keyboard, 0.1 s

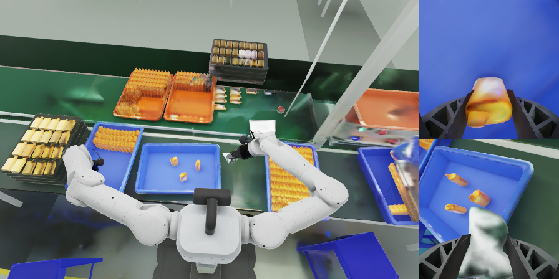R 131 1058 591, -61 78 15, 74 49 45, 41. L -603 1218 531, 0 100 0, 62 0 -79, 40. Camera 1273, 2 83 55, 100 -2 0

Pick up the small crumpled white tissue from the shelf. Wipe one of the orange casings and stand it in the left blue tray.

R> d1 x41 L> f2 s1 x40
